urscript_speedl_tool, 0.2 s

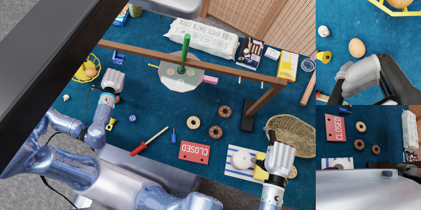R 348 858 169, -32 77 56, 31 -47 83, 99, tips -22 47 137, -29 165 135, -29 83 76, -47 87 73, -63 88 64. L -176 998 444, 9 100 2, 27 -4 96, 63, tips 33 68 137, 38 150 134, 36 85 76, 53 87 71, 70 91 66. Camera 1083, 0 94 35, 100 0 0

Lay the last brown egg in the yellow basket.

speedl(in_tool([0.000, 0.000, 0.000, 0.00, 0.00, 0.00]), a=5) # right
rq_move(0) # right
set_thumb([0.000, 0.000, 0.000]) # right
set_index([0.000, 0.000, 0.000]) # right
set_middle([0.000, 0.000, 0.000]) # right
set_ring([0.000, 0.000, 0.000]) # right
set_little([0.000, 0.000, 0.000]) # right
speedl(in_tool([0.010, -0.032, 0.037, 0.00, -0.16, -0.53]), a=5) # left
rq_move(69) # left
set_thumb([0.000, 0.000, 0.000]) # left
set_index([0.000, 0.000, 0.000]) # left
set_middle([0.000, 0.000, 0.000]) # left
set_ring([0.000, 0.000, 0.000]) # left
set_little([0.000, 0.000, 0.000]) # left
